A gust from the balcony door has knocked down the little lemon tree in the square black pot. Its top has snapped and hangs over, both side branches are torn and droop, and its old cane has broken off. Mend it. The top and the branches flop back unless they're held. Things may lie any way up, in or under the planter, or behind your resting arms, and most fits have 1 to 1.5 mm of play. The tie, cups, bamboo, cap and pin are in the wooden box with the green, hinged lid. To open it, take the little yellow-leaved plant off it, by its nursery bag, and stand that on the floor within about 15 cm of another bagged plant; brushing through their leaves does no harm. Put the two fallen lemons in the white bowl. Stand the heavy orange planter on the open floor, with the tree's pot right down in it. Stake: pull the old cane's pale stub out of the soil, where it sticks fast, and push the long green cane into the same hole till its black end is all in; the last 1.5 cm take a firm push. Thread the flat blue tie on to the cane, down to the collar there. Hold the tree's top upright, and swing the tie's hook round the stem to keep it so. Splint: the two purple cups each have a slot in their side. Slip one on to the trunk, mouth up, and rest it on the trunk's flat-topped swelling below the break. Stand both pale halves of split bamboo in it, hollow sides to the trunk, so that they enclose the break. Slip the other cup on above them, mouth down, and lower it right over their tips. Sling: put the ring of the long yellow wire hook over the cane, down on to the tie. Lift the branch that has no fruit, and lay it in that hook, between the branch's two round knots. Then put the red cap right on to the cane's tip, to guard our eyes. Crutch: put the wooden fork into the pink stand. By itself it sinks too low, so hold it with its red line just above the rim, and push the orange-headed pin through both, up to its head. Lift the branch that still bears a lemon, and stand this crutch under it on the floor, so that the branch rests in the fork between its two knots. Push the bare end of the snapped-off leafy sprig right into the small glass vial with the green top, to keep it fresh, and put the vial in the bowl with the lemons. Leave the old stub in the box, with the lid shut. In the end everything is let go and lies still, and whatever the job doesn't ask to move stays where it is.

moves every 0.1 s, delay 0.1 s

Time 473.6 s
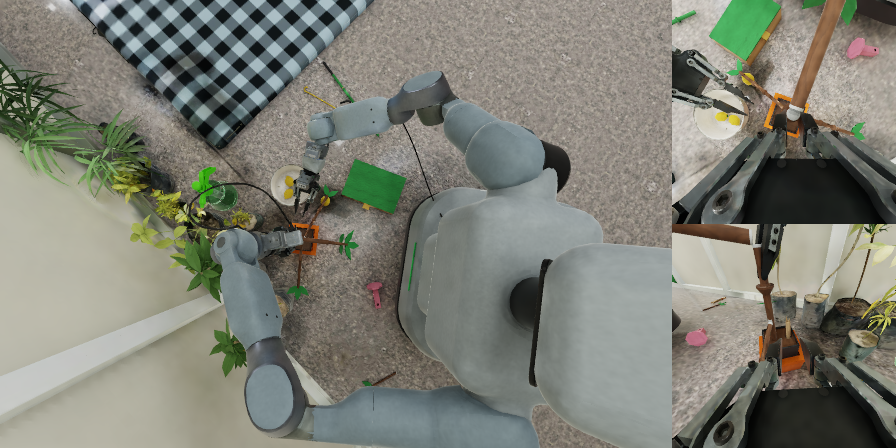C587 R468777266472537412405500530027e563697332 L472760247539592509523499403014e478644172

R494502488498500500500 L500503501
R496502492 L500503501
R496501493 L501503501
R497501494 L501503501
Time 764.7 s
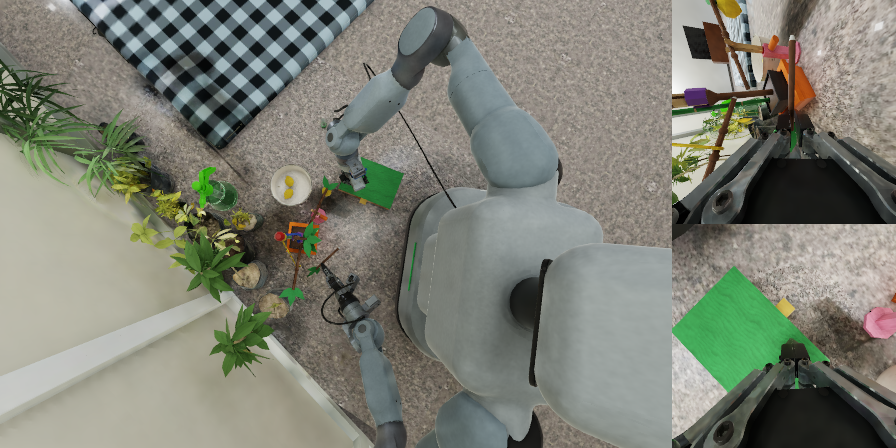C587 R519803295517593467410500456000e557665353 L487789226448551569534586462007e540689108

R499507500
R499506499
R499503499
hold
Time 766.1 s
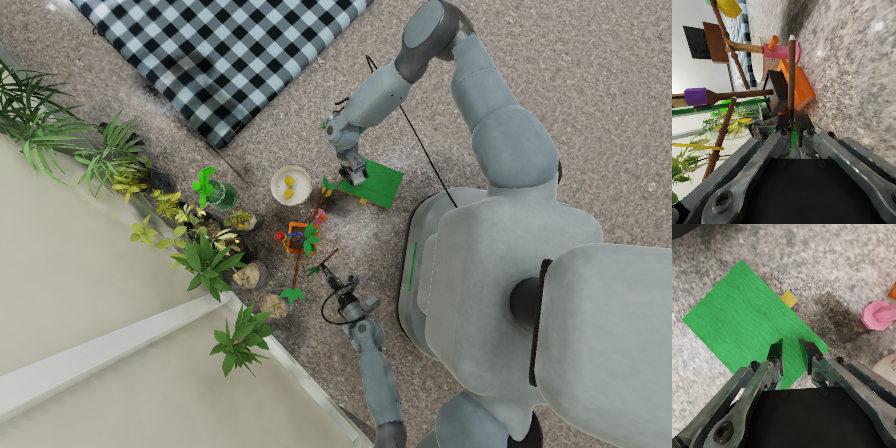C587 R519800301517593468411500454026e559662355 L487789226448551569534586462007e540689108

R494500540504500502500
R495499526
R496499527502499501500
R495499533502498502500
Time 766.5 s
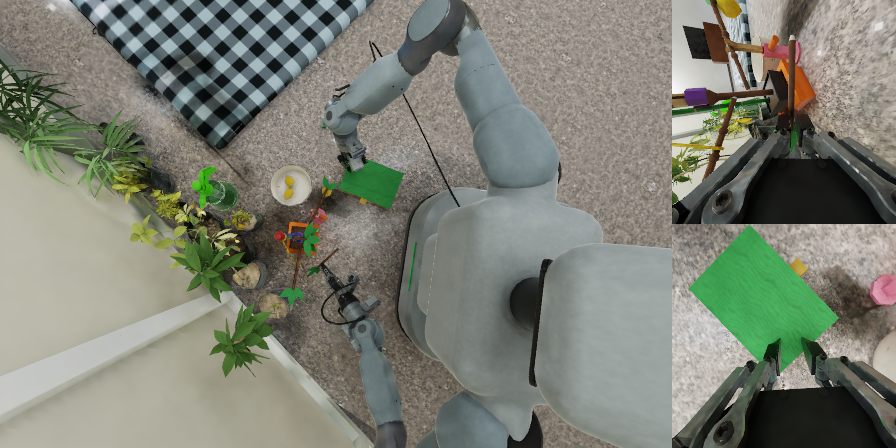C587 R517799313515595471412500453029e561660356 L487789226448551569534586462007e540689108

R495500541503500502500e509498503
R496500528e507500501
R497501521502500501500
R497501520
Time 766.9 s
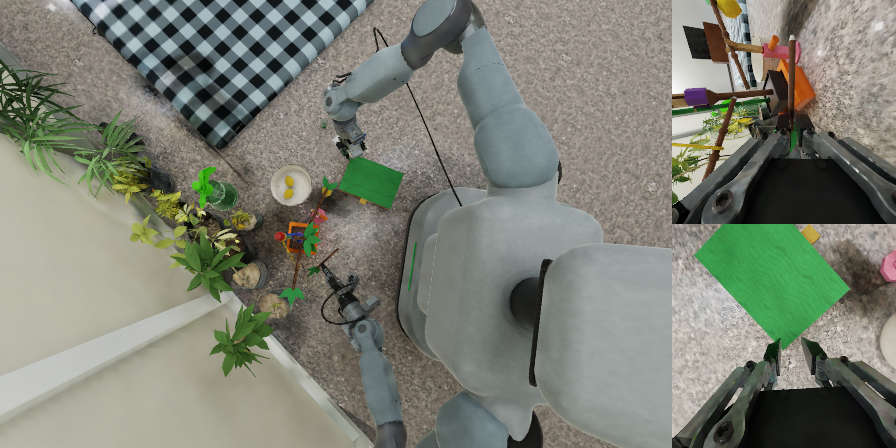C587 R516800326514596474412499452029e563659357 L487789226448551569534586462007e540689108

R497505518
R498508513502500501500
R499516505
R501523500
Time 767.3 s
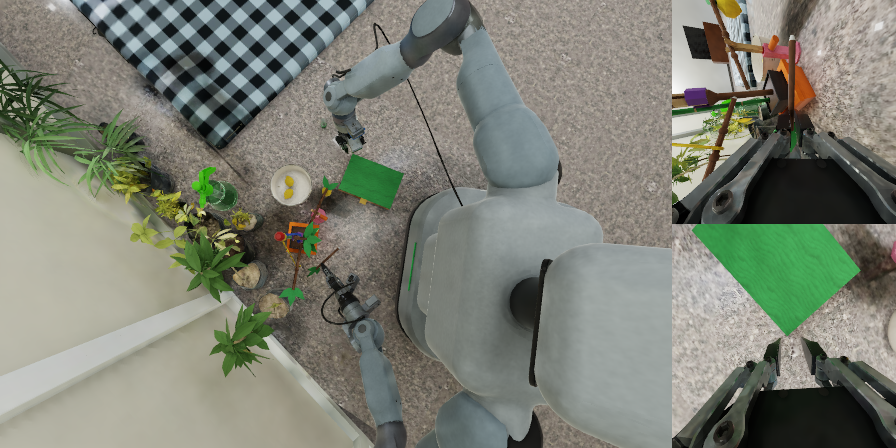C587 R515802331513596476413499451029e563660356 L487789226448551569534586462007e540689108

R503526500
R504525501
R503516502
R503507501
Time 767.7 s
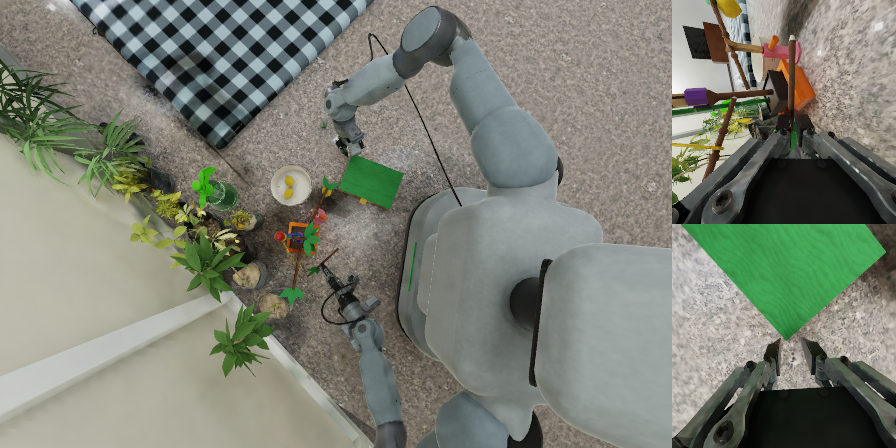C587 R515811331513596476413499451029e559666353 L487789226448551569534586462007e540689108

R501503500
R502503498
R502502497
R504501495
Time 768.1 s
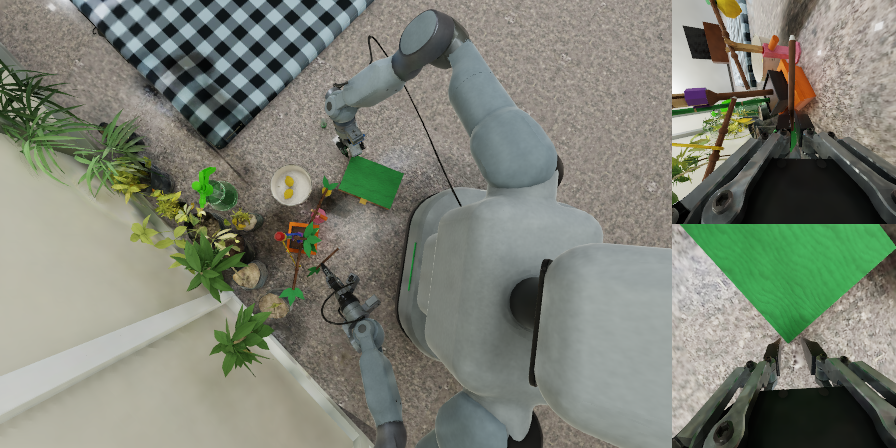C587 R515813330513596476413499451029e559667353 L487789226448551569534586462007e540689108

R505500492
R506500492
R506500492
R506500491
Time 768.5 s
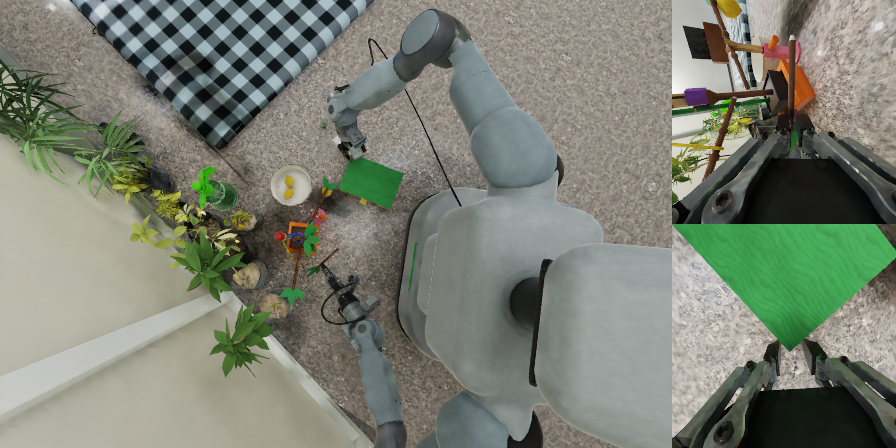C587 R517813328512596477413499451029e559667353 L487789226448551569534586462007e540689108

R506500491
R506500493
R506500493
R506500492
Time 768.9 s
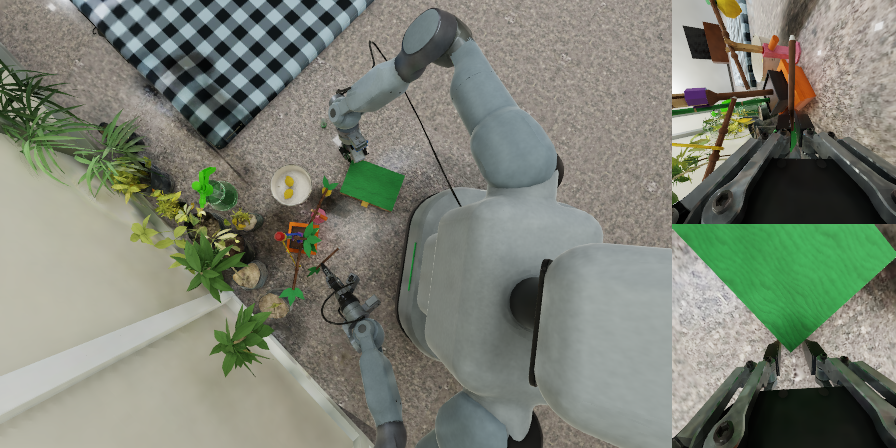C587 R518813325512596476413499451030e560666353 L487789226448551569534586462007e540689108

R506500493
R505500495
R504501498
R503501500
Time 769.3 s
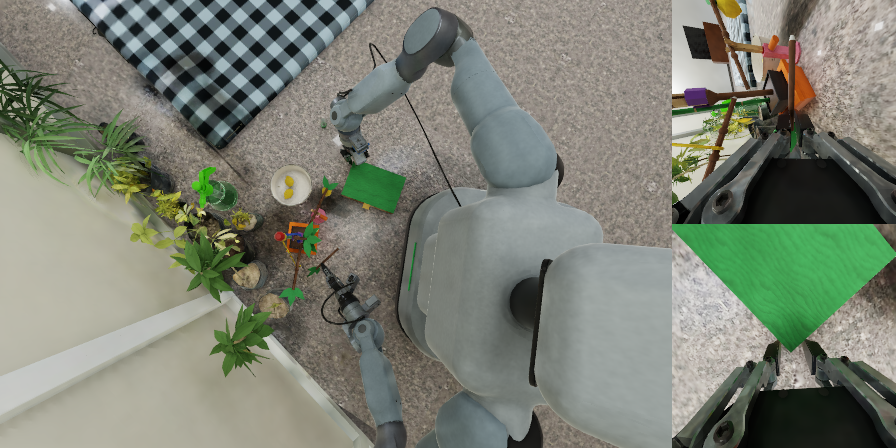C587 R519813323512596476413499451030e561666353 L487789226448551569534586462007e540689108

R502500500
R502500500
R502500500
R502500500
R502500500
R502500500
R502500500
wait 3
R496496508
R491491515
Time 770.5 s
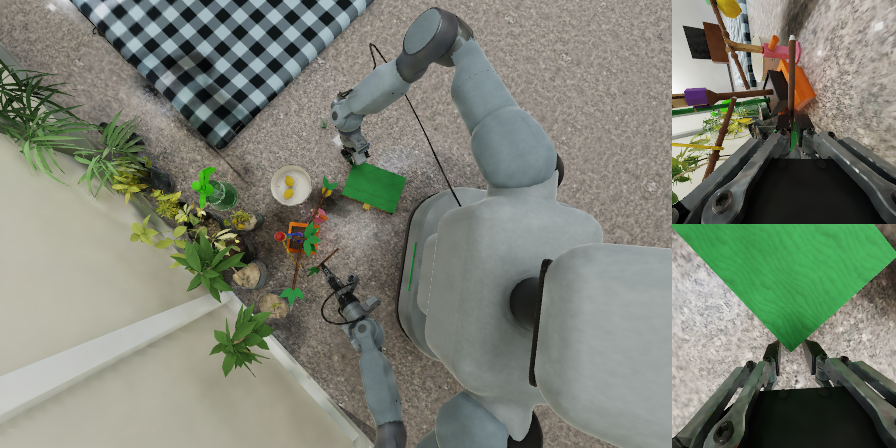C587 R520813323513596476413499451030e561666353 L487789226448551569534586462007e540689108

R488490517499504502500
R488492513498507504500
R490494511496510505515
R492494508494513506515
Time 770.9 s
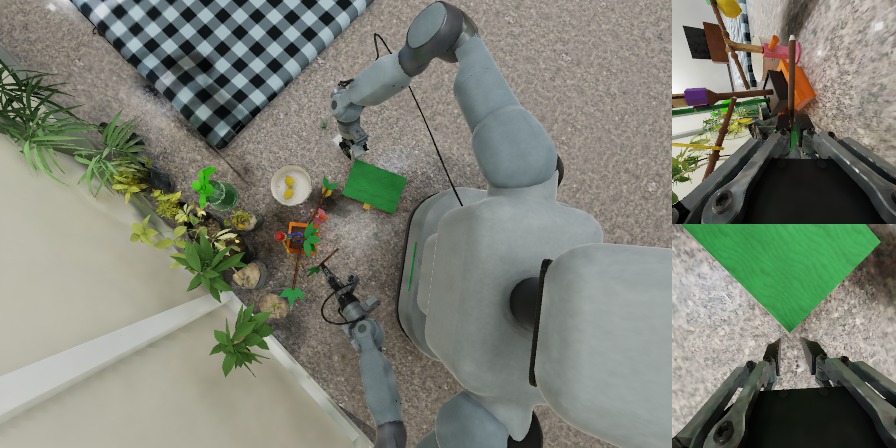C587 R517810328509596472410496456032e563664355 L487789226448551569534586462007e540689108

R493494510494515507511
R493494510494516507500
R493494510493517507500
R493494510493516507500
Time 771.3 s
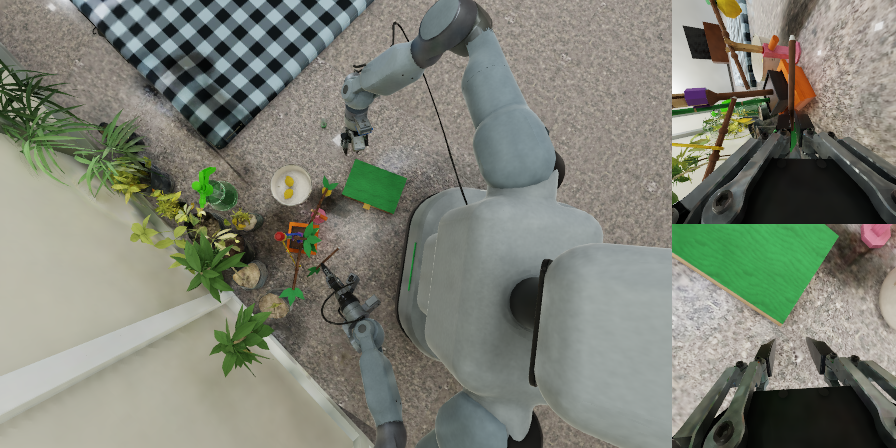C587 R514807331493593463404484478044e569661357 L487789226448551569534586462007e540689108

R494495511494516506500
R493494510493517506500
R493494510493516507500
R495495511494516507500
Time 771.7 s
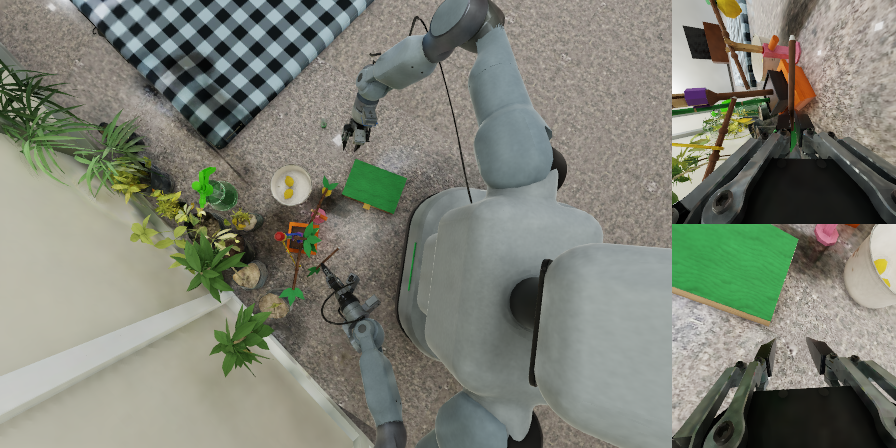C587 R512805334475586457404474504044e574660358 L487789226448551569534586462007e540689108

R495496510494517507500
R495496510493516507500
R495496510493516506500
R494497511494516506500e513508497
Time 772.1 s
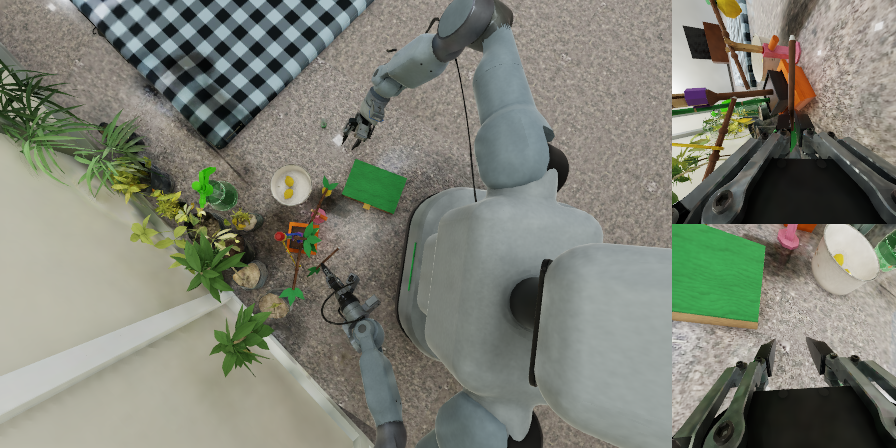C587 R510802337456578456411467530044e578661358 L487789226448551569534586462007e540689108

R494497510493516507500e513510497
R494498510493517507500
R495500509493517506500
R495500508493516507500
